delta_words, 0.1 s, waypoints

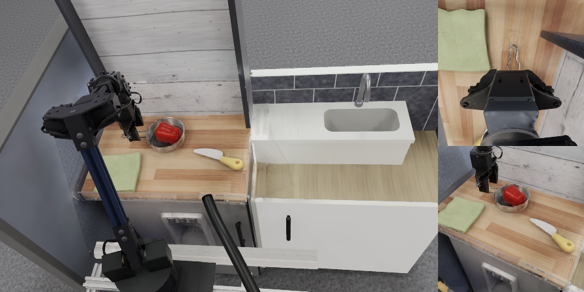R -303 666 585, 0 100 -2, 0 2 100, 45. Camera 715, -12 79 61, 99 15 0

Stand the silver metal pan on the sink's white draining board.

R left 1 up 3 away 4 tipaway 1 close 1
